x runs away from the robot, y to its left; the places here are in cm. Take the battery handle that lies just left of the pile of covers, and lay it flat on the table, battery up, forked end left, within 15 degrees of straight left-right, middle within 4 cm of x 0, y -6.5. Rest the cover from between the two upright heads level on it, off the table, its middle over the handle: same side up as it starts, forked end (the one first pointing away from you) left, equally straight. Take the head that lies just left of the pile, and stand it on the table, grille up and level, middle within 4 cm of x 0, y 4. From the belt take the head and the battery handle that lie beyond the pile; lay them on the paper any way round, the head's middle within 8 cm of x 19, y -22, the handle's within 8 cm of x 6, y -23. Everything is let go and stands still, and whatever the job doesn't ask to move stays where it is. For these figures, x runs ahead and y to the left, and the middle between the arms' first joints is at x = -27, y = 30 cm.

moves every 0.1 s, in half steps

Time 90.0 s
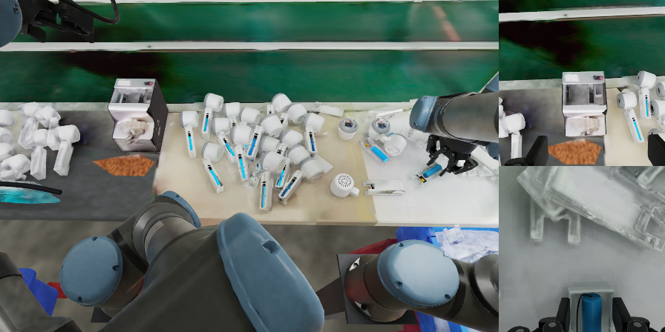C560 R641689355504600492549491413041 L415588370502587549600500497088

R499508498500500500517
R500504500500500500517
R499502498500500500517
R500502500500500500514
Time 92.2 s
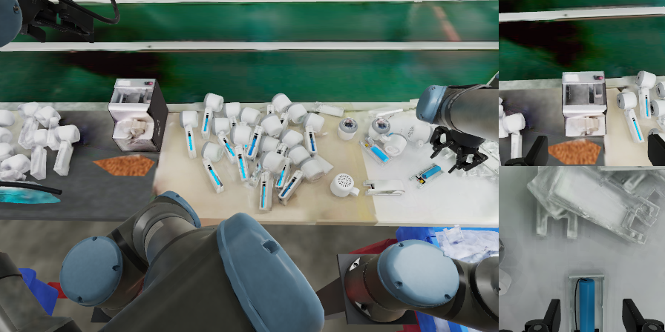C560 R641681355504600492549491413058 L415588370502587549600500497088

R501496502
R501496502
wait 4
R502486509
R507450528
R513404547
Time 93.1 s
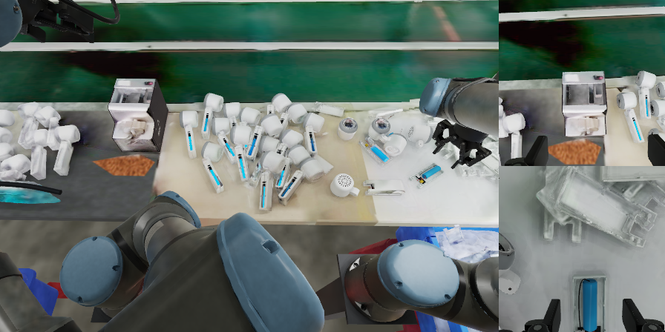C560 R642676358504600492549491413058 L415588370502587549600500497088

R514372554
R510372544
R505406527
R502454512
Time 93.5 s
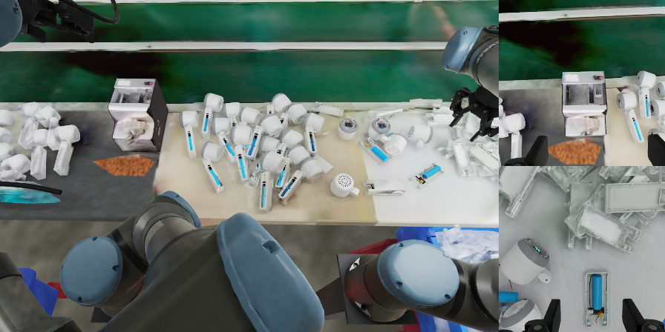C560 R644656365504600492549491413058 L415588370502587549600500497088

R500488503
hold
hold
hold
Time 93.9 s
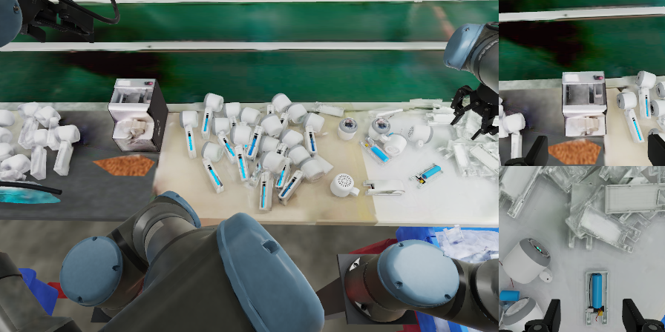C560 R644655365504600492549491413058 L415588370502587549600500497088

hold
hold
hold
hold
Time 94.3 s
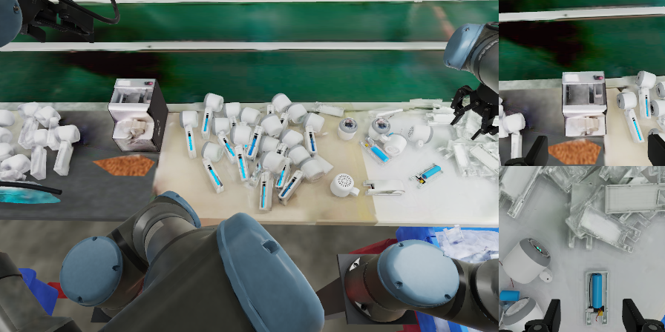C560 R644655365504600492549491413058 L415588370502587549600500497088

hold
hold
hold
hold
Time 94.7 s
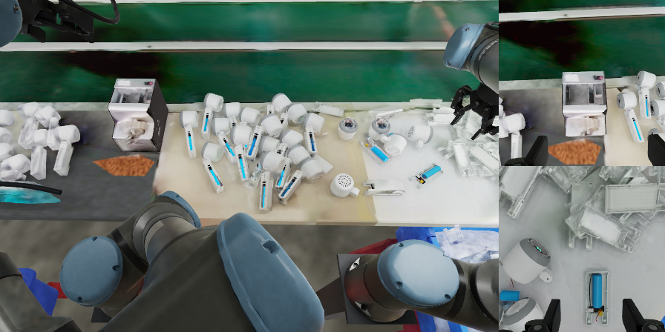C560 R644655365504600492549491413058 L415588370502587549600500497088

done
